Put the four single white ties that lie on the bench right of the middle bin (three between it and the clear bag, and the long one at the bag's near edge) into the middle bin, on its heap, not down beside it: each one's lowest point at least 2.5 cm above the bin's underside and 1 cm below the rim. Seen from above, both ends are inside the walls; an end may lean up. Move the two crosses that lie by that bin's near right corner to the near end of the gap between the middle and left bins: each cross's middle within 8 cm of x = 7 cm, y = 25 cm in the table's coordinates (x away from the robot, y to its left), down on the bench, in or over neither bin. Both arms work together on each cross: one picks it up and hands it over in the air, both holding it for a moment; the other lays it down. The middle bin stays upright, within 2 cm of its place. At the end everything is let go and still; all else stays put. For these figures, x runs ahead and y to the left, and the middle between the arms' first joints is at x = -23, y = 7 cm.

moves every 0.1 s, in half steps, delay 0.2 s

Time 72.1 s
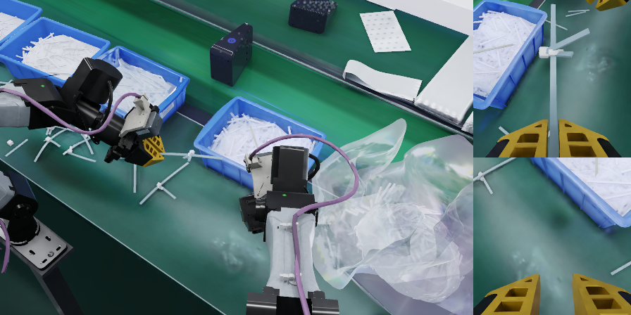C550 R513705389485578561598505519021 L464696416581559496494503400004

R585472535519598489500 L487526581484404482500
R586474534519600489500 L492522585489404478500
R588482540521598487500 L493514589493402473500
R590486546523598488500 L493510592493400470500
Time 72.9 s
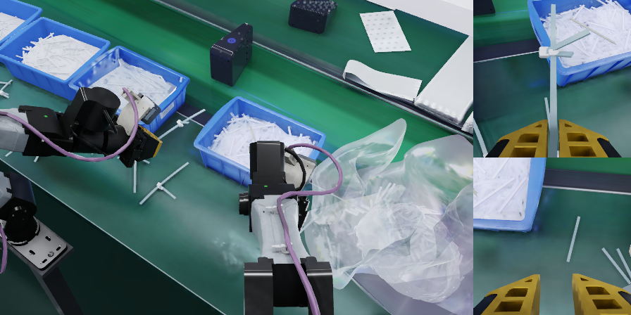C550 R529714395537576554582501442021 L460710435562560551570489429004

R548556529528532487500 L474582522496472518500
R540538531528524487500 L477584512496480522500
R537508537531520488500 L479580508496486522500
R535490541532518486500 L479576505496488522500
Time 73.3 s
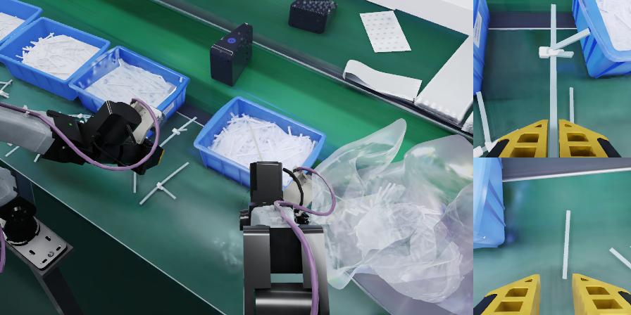C550 R532728396542574552576503435021 L457723437547570553578495438004

R535484534525518487500 L483546507501490512500
R532488524519516486500 L489520508505490504500
R531496509511516487500 L493500510508490497500
R533502501505516486500 L493498510508490497500
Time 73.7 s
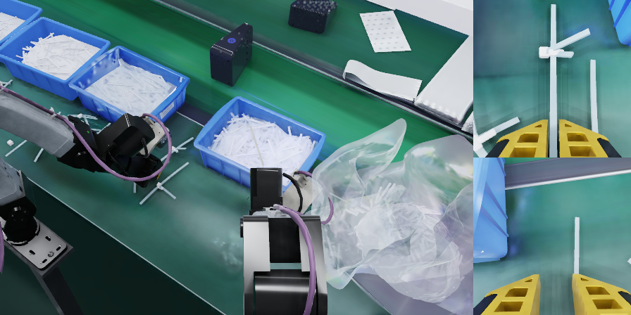C550 R532729399543571556575507435021 L456731436540576551578500438004

R531504495501516487500 L491500509506490498500
R530506490499516486500 L491500509506490498500
R531502492501516487500 L491500509506490498500
R531502492501516487500 L491500509506490498500
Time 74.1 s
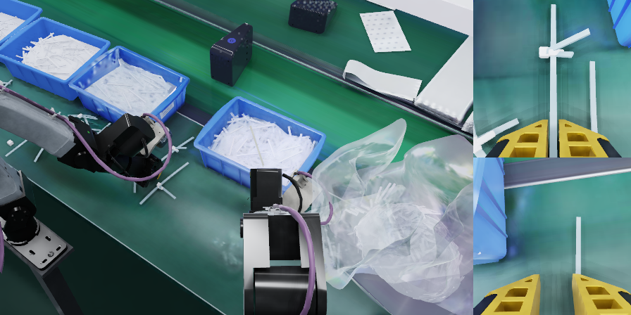C550 R532730399543571556575506434021 L456731436541576551579499438004

R530500493501514487500 L491500509506490498500
R530500493501514487500 L491500509506492498500
R531500495502514486500 L491502504504496499500
R531500495502514486500 L491506501
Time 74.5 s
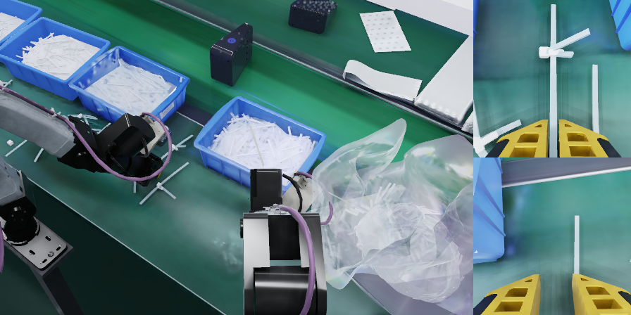C550 R532730399543571555575506434021 L456730437540574554581500441004

R531500495503514488500 L492506499
R531498495503514488500 L494504499
R529498496503514488500 L494504499
R529498496503514488500 L494504499
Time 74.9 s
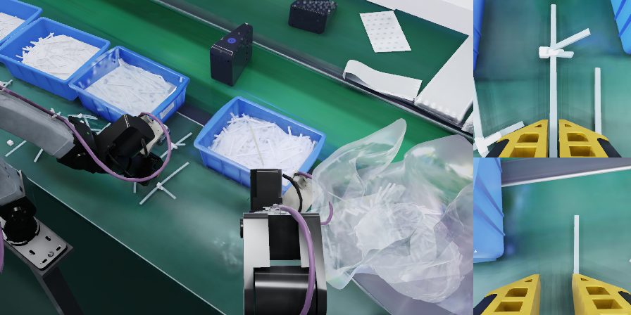C550 R532730399543572555575506434021 L456730438540574555581500441004

R529498496503514488500 L494506499
R529498496503514488500 L494506499
R529498496503514488500 L493506498
R528498497503514488500 L493506498
R522494499505510489500 L493504498
R515492504504508492500 L494504499
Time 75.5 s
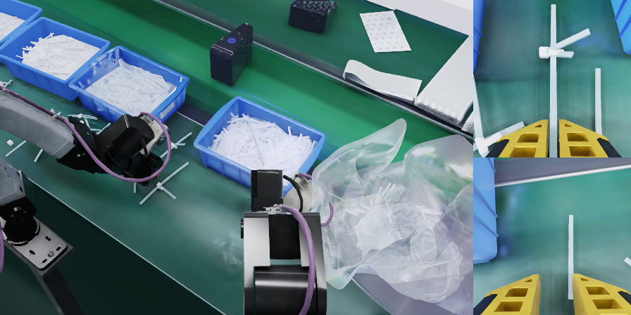C550 R534731398546571553573503432021 L456730438540574555581500441004

R511490505505506494500 L496504498
R509490506506504495500 L496504498
R508490507505504496500 L496504498
R508490507505504496500 L496504498
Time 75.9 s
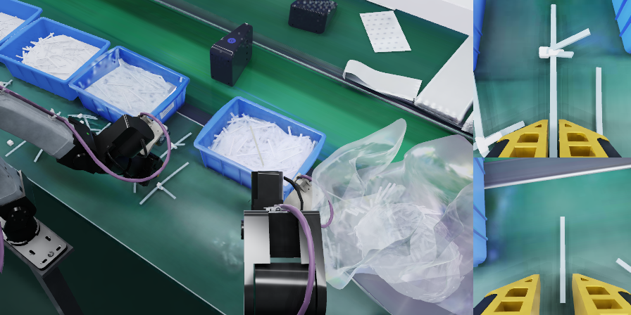C550 R535731397548570552572502431021 L456730438540574555581500441004

R508490507505504496500 L496504498
R508490507505504496500 L496504498
R508490507505504496500 L496502498
R508490507505504496500
R508490507504504495500
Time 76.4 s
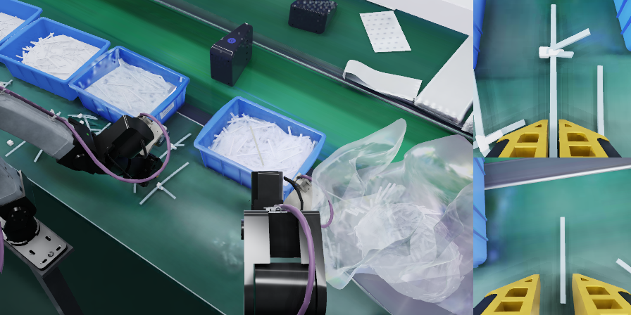C550 R535731397548570552572502431021 L455731437539574555581500441004

R508492507505502496500
R505492506
R503492508
R504494505
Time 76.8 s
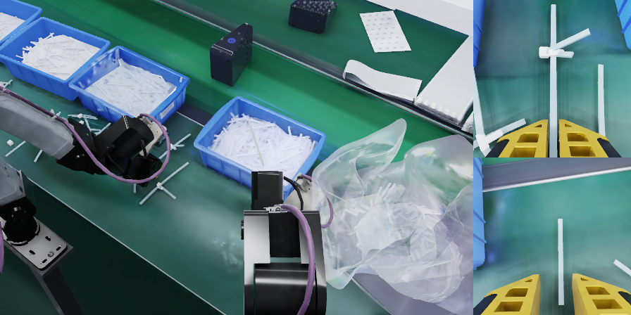C550 R536730398549569553571502430021 L455731437539574555581500441004

R502494503
R502496503
R501496504
R501496504
R501496502
R502496503
R502496503
R501496502
R500496503
R500496503
R503508498498500497500
R505520494493502498500
R503528490490502497500
R505530489490502497500
R503526490492500499500
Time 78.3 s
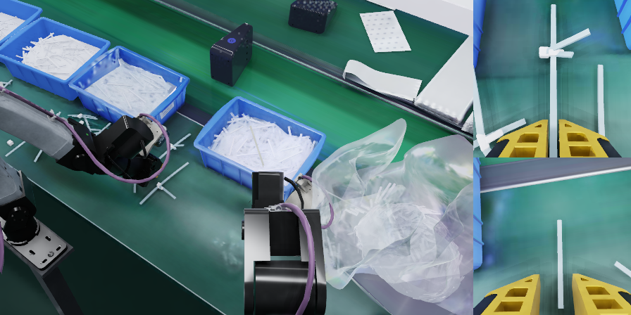C550 R536733397550570551571500430021 L455731437539574555581500441004

R503526490492500499500
R500520490493500500500
R500512490493500500500
R499512488491498501500
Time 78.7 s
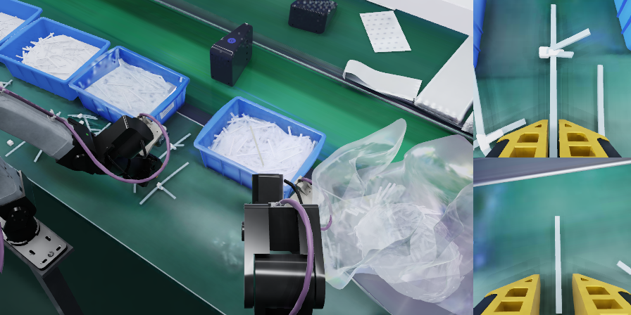C550 R537734398551569551570500429021 L455731437539574555581500441004

R499512488491498501500
R499514488491498501500
R499512488491498501500
R499512488491498501500
R499512488491498501500
R499512488491498501500
R499512488491498501500
R499512488491498501500
R497512490491498501500
R497512490493498500500
R497512490494500502500
R497512490494500502500
R497512490494498502500
R497512490493498500500
R497512490493498500500
R497512490494500502500
R497512490494500502500
R499512491494498502500
R497512490493498500500
R497516490491498501495 L500502500500500500517
R498522487491500501495 L500502500500500500517
R498522487491498501495 L500502500500500500510
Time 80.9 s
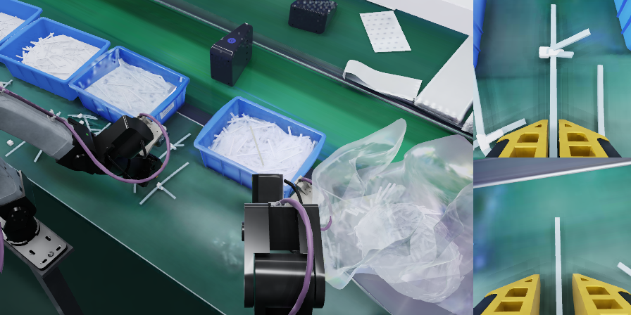C550 R537734398551569551570500429019 L455731437539574555581500441009

R498520487491498501495
R498520487491498501495 L499472498
R496520488491498501495 L496442498
R496520488491498501495 L494398495
